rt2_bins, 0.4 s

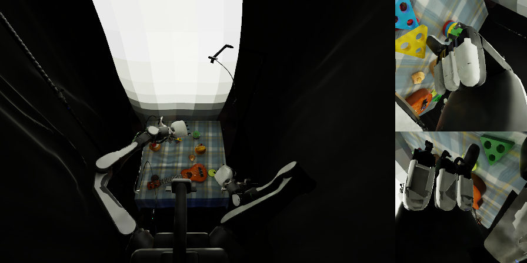R 277 -237 48, 0 -1 -100, -90 -43 0, 56, tips 40 115 72, 44 37 85, 26 79 3, 39 82 -12, 57 74 -22. L 555 45 62, 0 1 -100, 43 -90 -1, 44, tips 22 -107 82, 23 -41 88, 19 -76 14, 35 -76 4, 52 -75 -7. Camera -110 -32 1122, 55 -4 -83, -4 -100 2

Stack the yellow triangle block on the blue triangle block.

0 128 128 128 128 128 128 90 128 128 128 128 128 128 128 128 128 128 128 128 128 128 128 131 126 124 128 130 130 189 128 128 128 128 128 128 128 128 128 128 128 128 128 128 128
